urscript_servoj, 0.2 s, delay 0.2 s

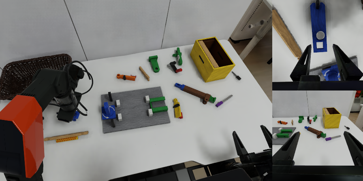R joints 0 3 -6 4 -1 2, 113 -335 158, 100 -3 5, -3 -100 -2, 92. L joints -20 126 -102 67 9 -87, 351 229 58, 10 13 -99, 91 -40 4, 44. Camera 43 44 671, 49 -11 -86, -22 -98 0
servoj([0.0017, 0.0566, -0.1109, 0.0619, -0.0226, 0.0321]) # right
rq_move(0) # right
servoj([-0.3461, 2.1990, -1.7828, 1.1613, 0.1506, -1.5115]) # left
rq_move(133) # left

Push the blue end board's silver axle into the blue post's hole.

servoj([-0.3269, 2.2264, -1.7875, 1.1642, 0.1348, -1.5279]) # left
rq_move(132) # left
